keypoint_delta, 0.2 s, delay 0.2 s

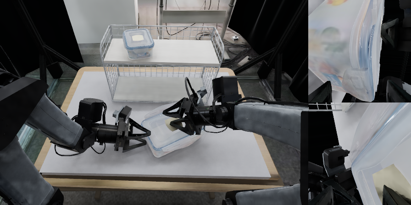R 53 465 344, -83 47 30, 44 88 -16, 53. L -32 510 297, 97 25 3, 25 -97 -1, 60. Camera 565, 0 75 66, 100 0 0

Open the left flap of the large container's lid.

R501518491504517502515518488 L507493520496476480515471484
